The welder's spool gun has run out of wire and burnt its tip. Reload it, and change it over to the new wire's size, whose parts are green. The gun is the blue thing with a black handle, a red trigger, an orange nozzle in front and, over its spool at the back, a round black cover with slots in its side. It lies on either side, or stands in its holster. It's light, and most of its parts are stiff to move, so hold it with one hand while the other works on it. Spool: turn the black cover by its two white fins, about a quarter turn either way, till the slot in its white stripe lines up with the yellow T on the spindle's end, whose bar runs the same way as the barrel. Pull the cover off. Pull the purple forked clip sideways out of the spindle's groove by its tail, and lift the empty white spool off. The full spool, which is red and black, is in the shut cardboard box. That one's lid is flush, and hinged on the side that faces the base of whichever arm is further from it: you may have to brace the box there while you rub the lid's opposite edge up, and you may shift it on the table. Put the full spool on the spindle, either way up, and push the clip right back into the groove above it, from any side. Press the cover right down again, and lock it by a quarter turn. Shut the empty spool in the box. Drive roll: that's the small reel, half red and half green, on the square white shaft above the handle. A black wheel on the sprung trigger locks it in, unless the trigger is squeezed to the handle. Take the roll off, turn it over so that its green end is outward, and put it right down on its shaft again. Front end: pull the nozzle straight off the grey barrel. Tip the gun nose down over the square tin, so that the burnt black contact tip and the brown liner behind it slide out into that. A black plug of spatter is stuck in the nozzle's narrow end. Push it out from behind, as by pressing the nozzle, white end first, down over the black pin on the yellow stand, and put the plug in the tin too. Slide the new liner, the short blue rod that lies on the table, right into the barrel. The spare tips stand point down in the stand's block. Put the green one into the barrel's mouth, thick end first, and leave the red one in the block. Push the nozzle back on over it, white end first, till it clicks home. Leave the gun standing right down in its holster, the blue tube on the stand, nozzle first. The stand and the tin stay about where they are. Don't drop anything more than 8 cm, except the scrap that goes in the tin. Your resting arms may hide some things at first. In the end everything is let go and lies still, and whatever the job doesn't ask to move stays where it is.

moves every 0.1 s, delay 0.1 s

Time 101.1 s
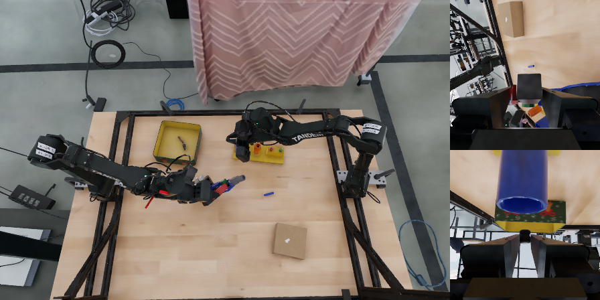C564 R497729370418554516483504402013 L491716309584554503447583516040

R430505511500505507490
R431504511500505507490
R432503510500505506490
R442504508500504505490
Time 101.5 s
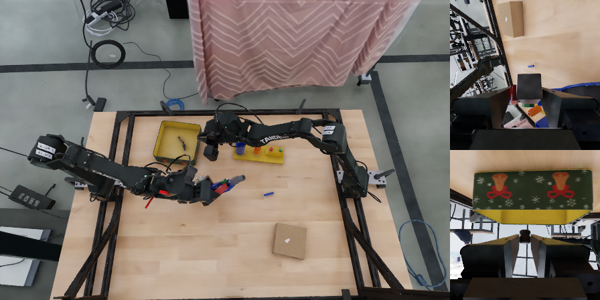C564 R469731373415547522476502403013 L491716309584554503447583516040

R453504507500503504490
R463504506499502503490
R468502505499502503490
R482503503
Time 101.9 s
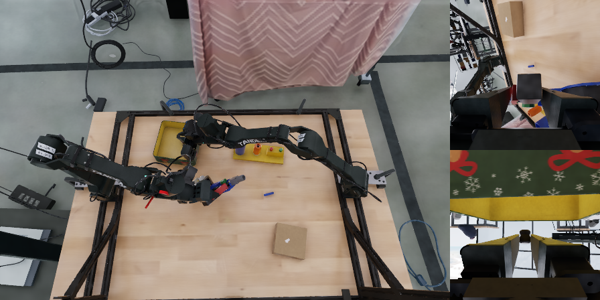C564 R450733375413543525472500404013 L491716309584554503447583516040

R494502501
R500502499
hold
hold
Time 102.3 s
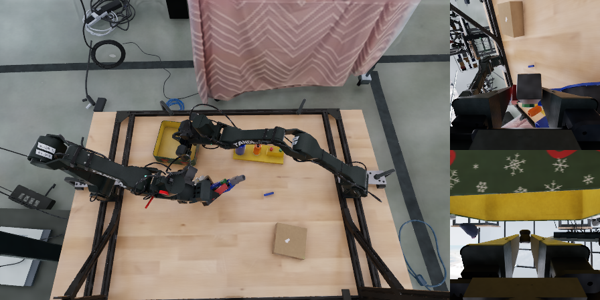C564 R447734376413542526471500404013 L491716309584554503447583516040

hold
hold
R499500499500500500514
R500500501500500500514
R500501500500500500511
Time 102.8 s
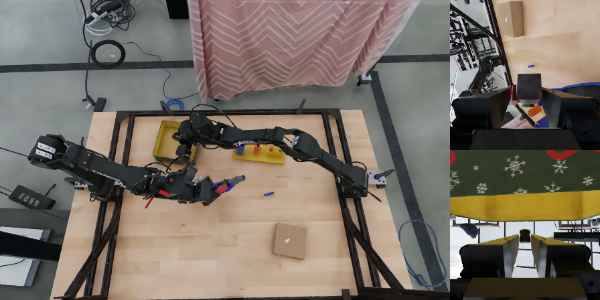C564 R447733376413542526471500404018 L491716309584554503447583516040

hold
R507494505500500499500
R514487508500499498500
R535484519501497496500
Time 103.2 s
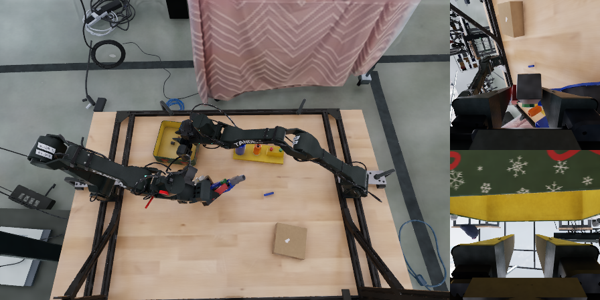C564 R449733376414543526471500404025 L491716309584554503447583516040

R551486525502495494500
R563490525502495494500
R565491519502495494500
R567494511501494495500
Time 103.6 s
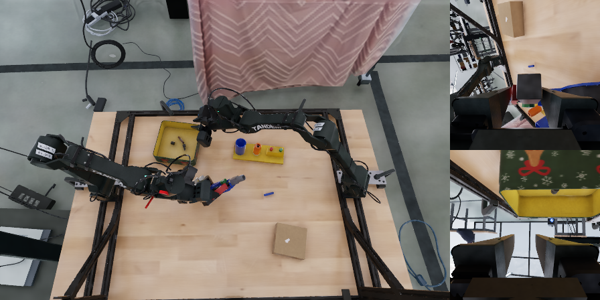C564 R470727386416549522477503403025 L491716309584554503447583516040

R569496507500494495500
R569499499499495496500
R569500495500495497500
R568503487500495498500
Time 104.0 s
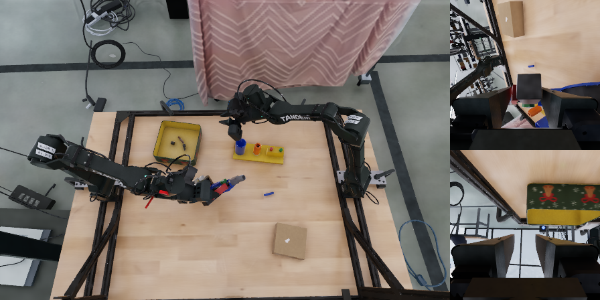C564 R497724389417554515484504401025 L491716309584554503447583516040

R567505484499495498500
R565509478499496499500
R562510473499496500500
R560514468499495501500
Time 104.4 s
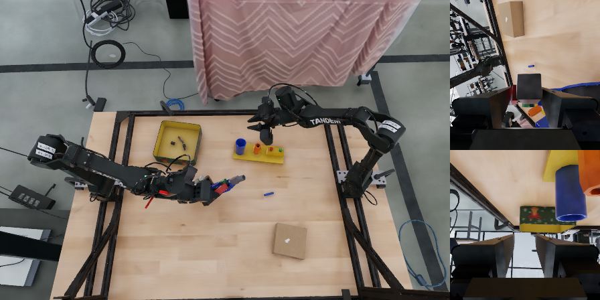C564 R524726382417555509490502400025 L491716309584554503447583516040

R557514465499495501500
R551516464499496501500
R544517465499497502500
R531513474
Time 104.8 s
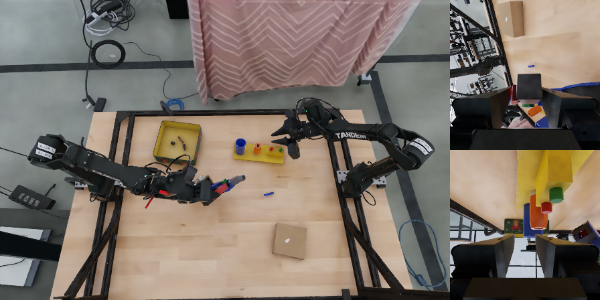C564 R546731369415553504496501400025 L491716309584554503447583516040

R521509482500498501500
R509503493
R503501498
hold
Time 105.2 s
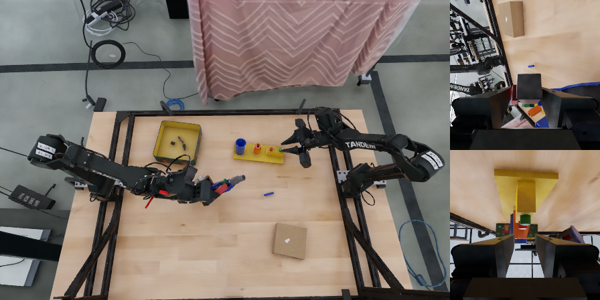C564 R554734363415552501498500400025 L491716309584554503447583516040

hold
hold
R500504501
R500512500
R500515500
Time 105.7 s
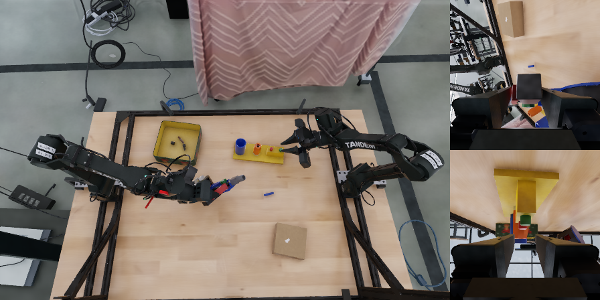C564 R554735363414552502498501400025 L491716309584554503447583516040

R500514500
R500508500500501500475
R501504499500501500475
R500501500500500500487
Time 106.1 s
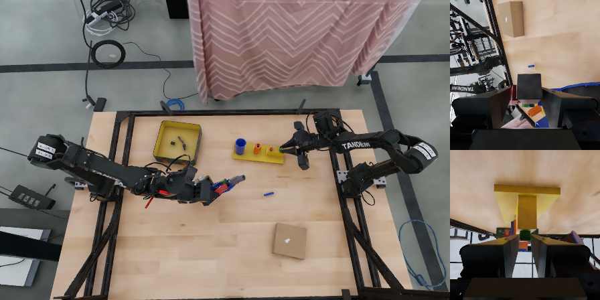C564 R554739363414551502498501400013 L491716309584554503447583516040

R500501500500500500488
R500500500499500500488
R501501499499500500488
hold
hold
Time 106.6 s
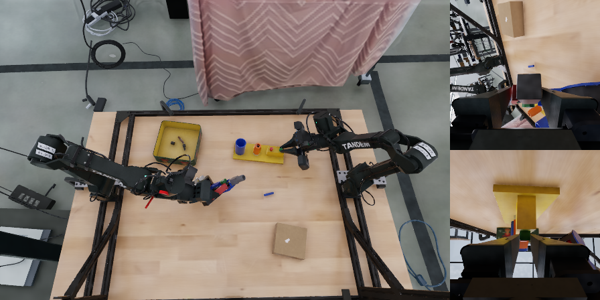C564 R554739363414551502498501400012 L491716309584554503447583516040

hold
R500490500
R500480499
R499467500
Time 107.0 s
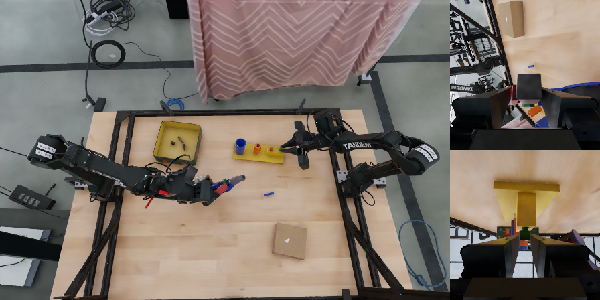C564 R554737363414551502497500400012 L491716309584554503447583516040

R500463499
R496469488502497492490
R492479475504495483490
R487502458507492471490
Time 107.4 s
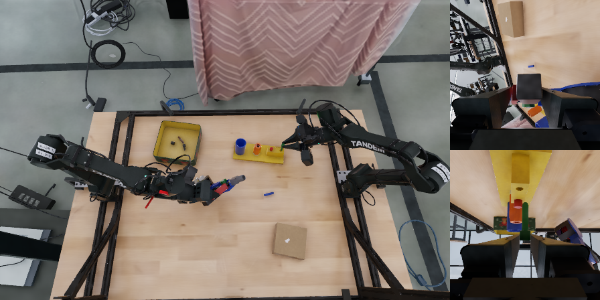C564 R553725360418558501500502400012 L491716309584554503447583516040

R483518448509489463490
R481526443510488460490
R482525445510489460490
R481524443510489460490
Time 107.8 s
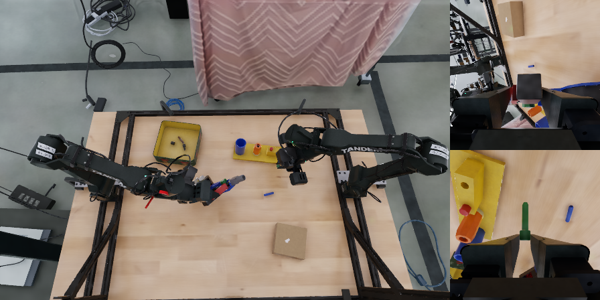C564 R547732339457590501521511403012 L491716309584554503447583516040

R482524444510489460490
R482524444509488461490
R482523446509489462490
R485521454508491468490
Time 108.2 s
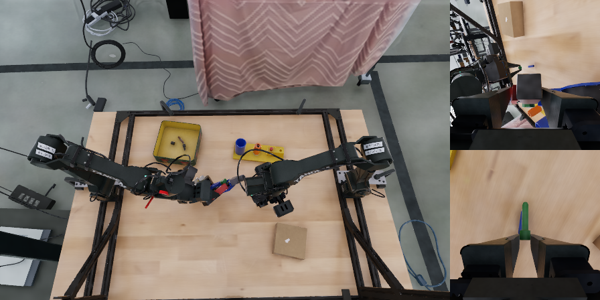C564 R540742316510599513542508410012 L491716309584554503447583516040

R487520462506492474490
R493518480503496485490
R497517492501499495490
R498510499
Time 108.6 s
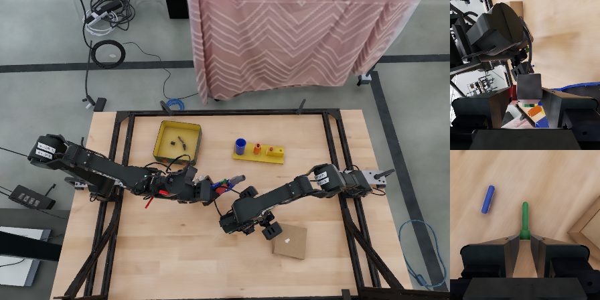C564 R537750304538590523551501414012 L491716309584554503447583516040

R499503500
R500499500500500500514
R499499499500500500514
R500499500500500500512
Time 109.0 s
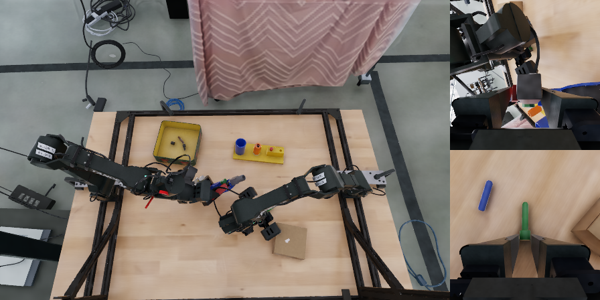C564 R536752304537590523551501414018 L491716309584554503447583516040

hold
hold
hold
hold
